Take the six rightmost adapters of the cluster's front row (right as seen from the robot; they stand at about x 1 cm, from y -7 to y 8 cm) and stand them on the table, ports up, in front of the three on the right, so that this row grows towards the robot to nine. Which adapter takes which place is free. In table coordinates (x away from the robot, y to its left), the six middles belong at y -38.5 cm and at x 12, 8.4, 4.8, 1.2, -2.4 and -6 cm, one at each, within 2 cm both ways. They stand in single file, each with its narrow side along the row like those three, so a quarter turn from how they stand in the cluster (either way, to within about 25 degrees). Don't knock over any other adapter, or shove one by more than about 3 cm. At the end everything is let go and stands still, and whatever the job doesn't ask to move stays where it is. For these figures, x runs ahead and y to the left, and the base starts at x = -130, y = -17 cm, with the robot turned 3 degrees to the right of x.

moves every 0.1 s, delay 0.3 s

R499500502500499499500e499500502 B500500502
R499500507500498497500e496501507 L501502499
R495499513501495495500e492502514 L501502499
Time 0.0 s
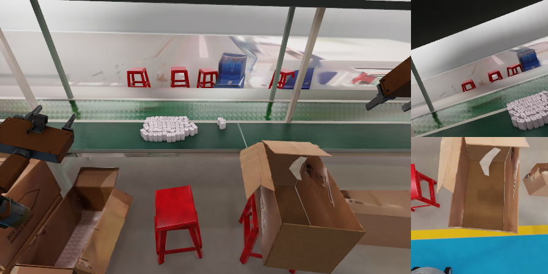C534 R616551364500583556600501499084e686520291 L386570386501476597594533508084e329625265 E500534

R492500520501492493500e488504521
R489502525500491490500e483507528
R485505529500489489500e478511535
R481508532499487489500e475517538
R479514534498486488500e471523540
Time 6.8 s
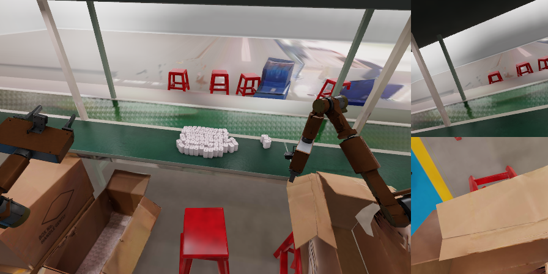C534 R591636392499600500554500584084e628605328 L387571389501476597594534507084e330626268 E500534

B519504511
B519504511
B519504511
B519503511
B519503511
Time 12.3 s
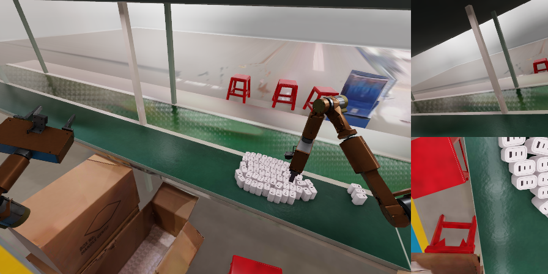C533 R591633392499600500554500584084e628602328 L387568390501476597594534507084e329623268 E500534

B519503511
B519503511
B519503511
B519503512
B519503512
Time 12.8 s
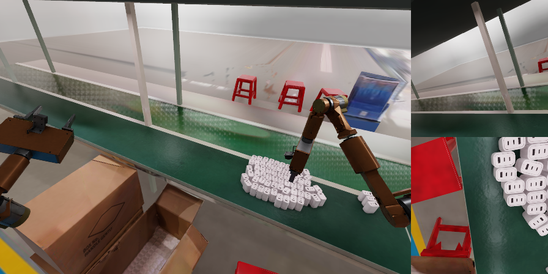C534 R592635396499600500553500585084e630604333 L389570391500476597594534509084e333625269 E500534

B519503512
B520503511
B520503511
B520503511
B519503511
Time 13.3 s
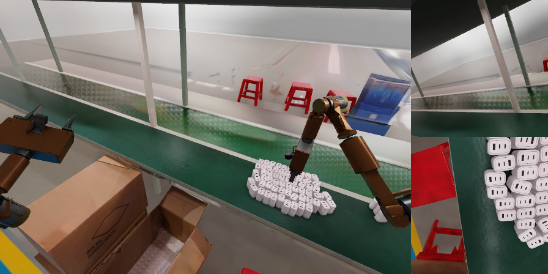C534 R587640390499600500555500584084e624609326 L384576388501476597594534507084e326630267 E500534

B514502508
B509502505
hold
hold
hold
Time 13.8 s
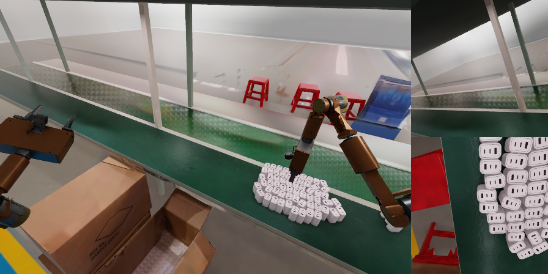C534 R588638390499600500555500584084e625606326 L384573389501476597594534507084e326627267 E500534

hold
hold
E300555
E300555
E343521
E413501
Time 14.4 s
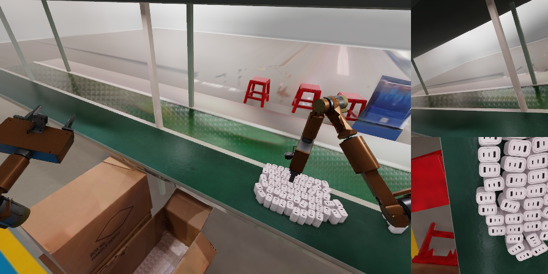C534 R588638389499600500555500584084e625606326 L385573388502476597594534507084e326627267 E492536

E476500
hold
hold
R504505502501500500476
R509511503503500500476
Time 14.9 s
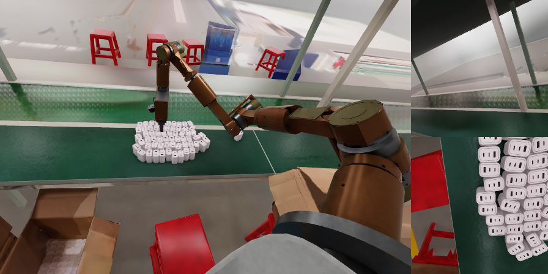C542 R474633412499600500490500599084e544602386 L317568282440476576569534565084e349622152 E460545

R521526506509499500492
R530537510514498501500
R537549511519498502500
R540554513523498503500
R536554509519498502500
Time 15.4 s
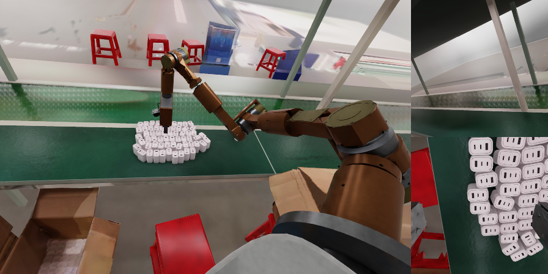C542 R481642414498599512488488599062e555609384 L317568282440476576568534565084e349622152 E460545

R529550507514499501500
R516542504507500500500
R508535501
R503523500
R501514499
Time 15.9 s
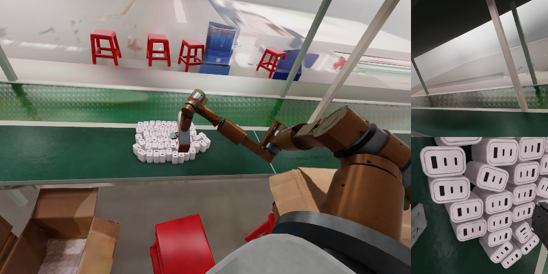C542 R497668419495591541486459590062e580622376 L318568282440476576569534565084e349622152 E460545

R500509499
R500508500
R500504500
hold
hold
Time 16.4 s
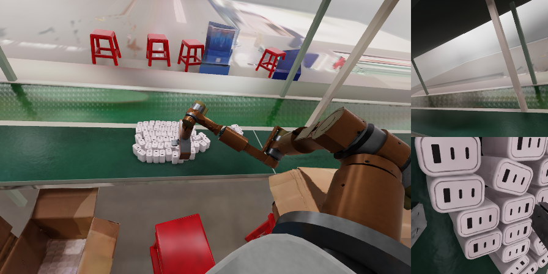C542 R497675420495591541487459590062e583625373 L317568282440476576569534565084e349622152 E460545

hold
R498507499501500501500
R497514497
R499518497
R500519499
R500514500
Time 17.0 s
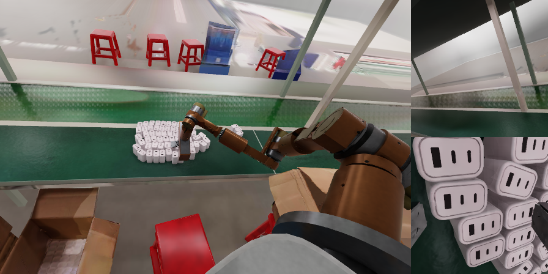C542 R497678419494591542487458590062e583626372 L317568282440476576569534565084e349622152 E460545

R500509499
R500504500
hold
hold
hold
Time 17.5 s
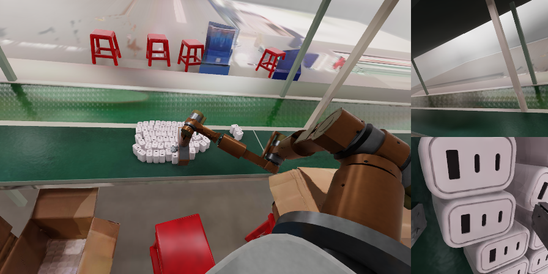C542 R497685419494591542487458590062e583628369 L317568282440476576569534565084e349622152 E460545

R500504499
R500508499
R501507496
R501504494
R501502491
R502501489
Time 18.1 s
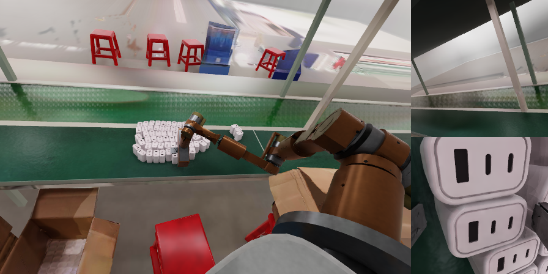C542 R497686419494590542487457589062e583629368 L317568282440476576569534565084e349622152 E460545

R502501489
R502501491
R501500496496500499500
R500499499492500499500
R499496503486500498500
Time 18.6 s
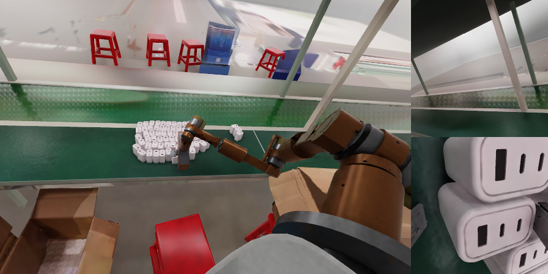C542 R497687415494590543488457589062e583629368 L317568282440476576569534565084e349622152 E460545

R499494505481500497500
R498491506480500497500
R498492505480500497500
R498494503486500498500
R498495502491501499500
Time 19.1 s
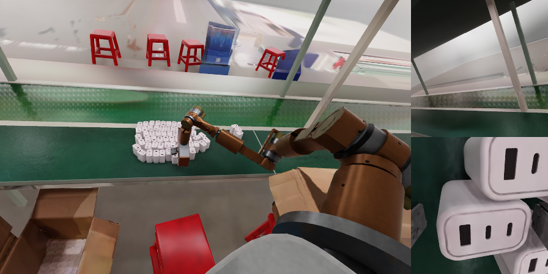C542 R497686414498599515485484598062e578626372 L317568282440476576569534565084e349622152 E460545

R499497500495500499500
hold
hold
hold
hold
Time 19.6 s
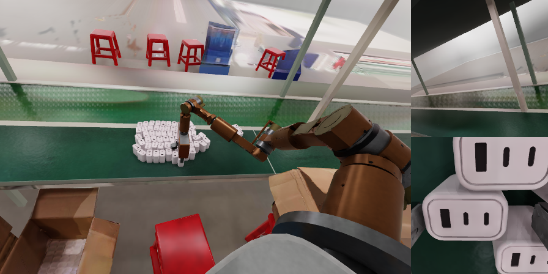C542 R497684415500600500486500599062e572621377 L317568282440476576569534565084e349622152 E460545

R500503498
R501505496
R501505496
R501505497
R500502498
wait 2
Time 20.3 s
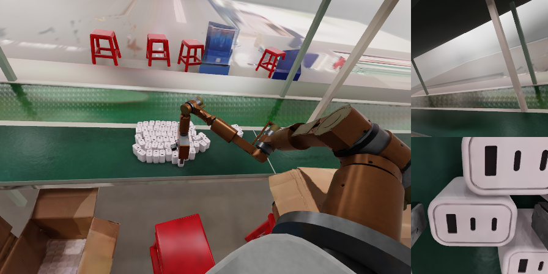C542 R498686414500600499485501599062e572622376 L317568282440476576569534565084e349622152 E460545

hold
R500500501500501501495
R500501500500501501495
R500501500500500500493
R499499500500500500493
R500499500500500500493
R500500501500500500493
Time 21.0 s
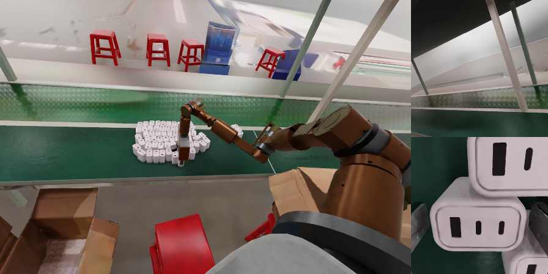C542 R498687413500600499486501599055e573622376 L317568282440476576569534565084e349622152 E460545

R500500500500500500493
R500500500500500500493
R499500500500500500493
R499499500500500500493
R500499500500500500495
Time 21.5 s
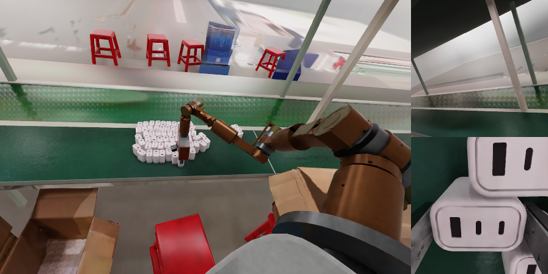C542 R498687413500600499486501599044e573622376 L317568282440476576569534565084e349622152 E460545

R500493500501500500495
R500486500501500500507
R500473498
R500463498
R504465502500502500500
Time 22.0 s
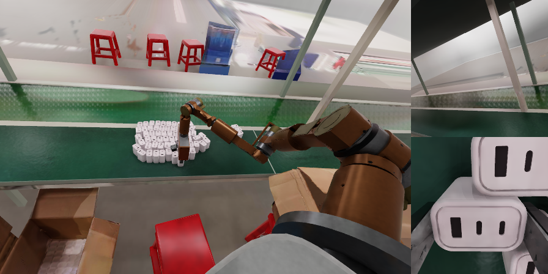C542 R498684413500600500486500599044e573622377 L317568282440476576569534565084e349622152 E460545

R509471505500503500500
R525479514500509500500
R538485521500514500500
R551492528500521500500
R558497532500527500500
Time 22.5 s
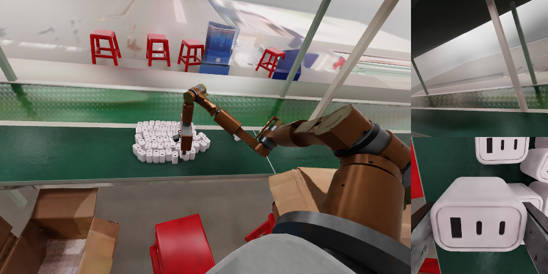C542 R501668415499600500492500600044e577618380 L317568282440476576568534565084e349622151 E460545

R561499533500531500500
R560500532500533500500
R560501532500534500500
R560501532500534500500
R560501532500534499500
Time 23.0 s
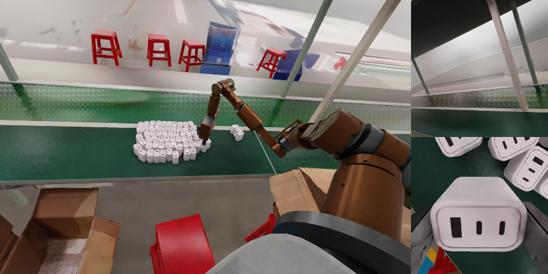C542 R531665431499600500542500591044e594617380 L317568282440476576569534565084e349622152 E460545

R560500532500535499500
R559500532500532500500
R558501531500530500500
R551506528500525500500
R544510525500519500500
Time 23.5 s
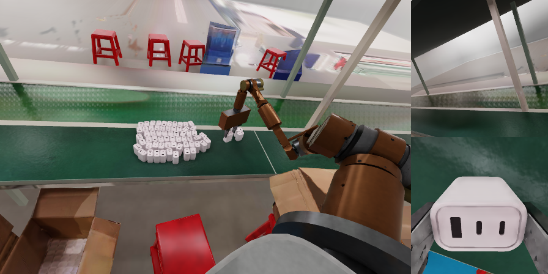C542 R563666447499600500588500548044e605617378 L317568282440476576569534565084e349622152 E460545

R532517519500514500500
R522522515500510500500
R511528509500506500500
R503532505
R500527503
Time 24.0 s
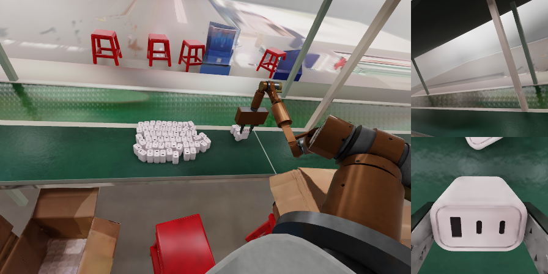C542 R585673459500600500599500516044e607615379 L317568282440476576569534565084e349622152 E460545

R499521502
R498515501
R499510501
R499505501
R500501500
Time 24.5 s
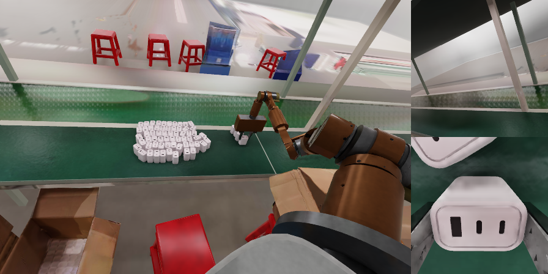C542 R585686461500600501599500514044e605616379 L317568282440476576569534565084e349622152 E460545

hold
hold
R499499500500500500514
R499499500500500500512
hold
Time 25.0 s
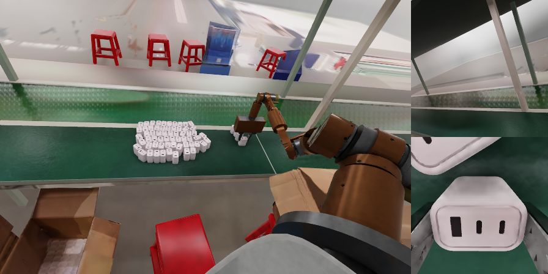C542 R585687461500600500599500514044e604617379 L317568282440476576569534565084e349622152 E460545

hold
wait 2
R500493500
R500486500
R499474500500499500500
R498465500500497500500
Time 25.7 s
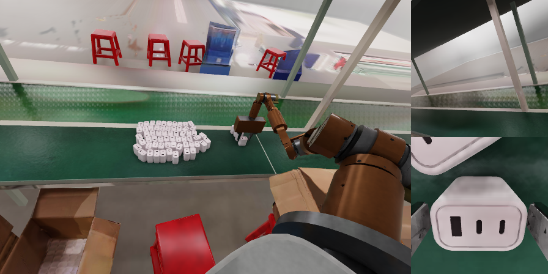C542 R585686461500600500599500514056e604616379 L317568282440476576569534565084e349622152 E460545

R488467495500493500500
R478473489500490500500
R464481482500484501500
R453487477500479500500
R444494471500473500500
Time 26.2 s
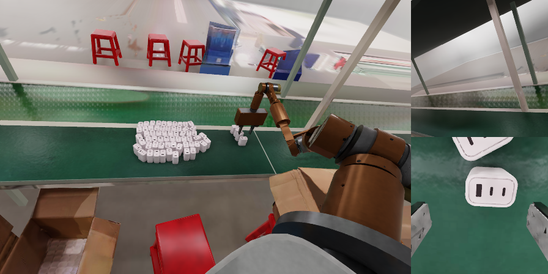C542 R580671459500600500597500523056e605614380 L317568282440476576569534565084e349622152 E460545

R438497469500468500500
R436500468500465500500
R436499469500464501500
R436499468500464501500
R436498468500463500500
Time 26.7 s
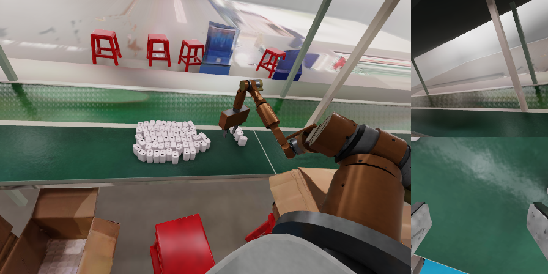C542 R551668445500600500572500569056e599617380 L317568282440476576569534565084e349622152 E460545

R435498468500465500500
R435498469500467500500
R436499469500471501500
R437500470500475501500
R447505474500482500500
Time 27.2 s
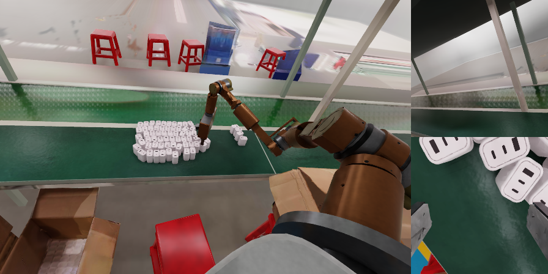C542 R517668428500600499513501599056e583617381 L317568282440476576569534565084e349622151 E460545

R455509478500489500500
R472517486500495500500
R485523492
R495519497
R499513499
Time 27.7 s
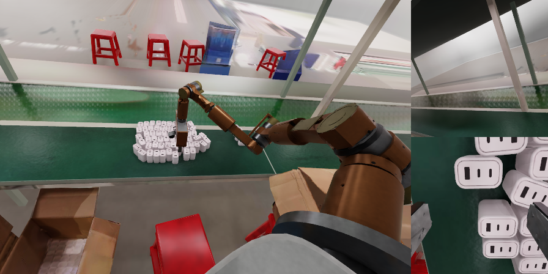C542 R490672416499600499484501599056e566617381 L317568282440476576568534565084e349622151 E460545

R500509500
R500507500
R500504500
hold
hold
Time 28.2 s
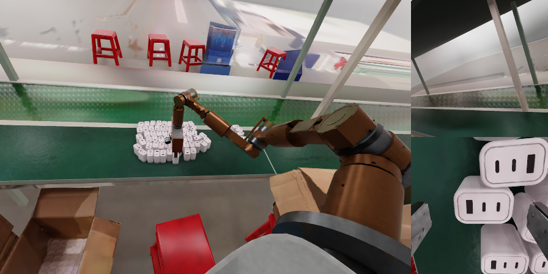C542 R490679416499600499485500599056e564619378 L317568282440476576569534565084e349622151 E460545

hold
R503501500500502500500
R505502501501504500500
R503507501
R500511500
R500510500
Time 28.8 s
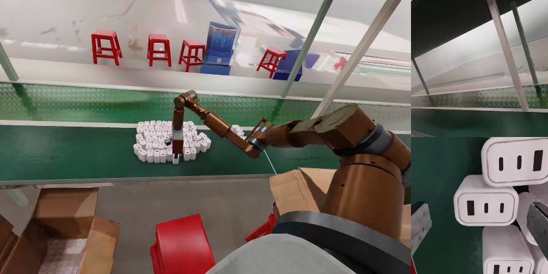C542 R491680416500600499487501599056e565620378 L317568282440476576568534565084e349622151 E460545

R500508500
R500504500
hold
hold
hold
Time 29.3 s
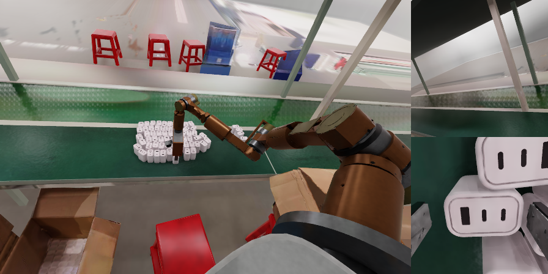C542 R491684416499600500488500599056e565621376 L317568282440476576568534565084e349622151 E460545

R500504500
R500509500
R500506500
hold
hold
hold
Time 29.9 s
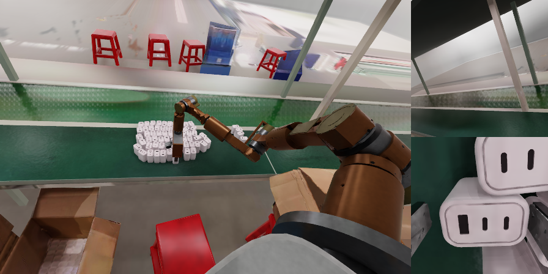C542 R491686416500600500488500599056e565622376 L317568282440476576568534565084e349622151 E460545

R500500500499500500495
R500500500499500500495
R500500500500500500493
R500499500500500500493
R500500500500500500493
R500500500500500500493
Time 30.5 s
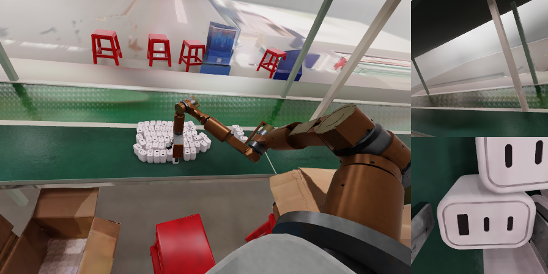C542 R491687416500600500488500599049e565622376 L317568282440476576568534565084e349622151 E460545

R500500500500500500493
R500500500500500500493
R500500500500500500495
R500492499500500500507
R500485499
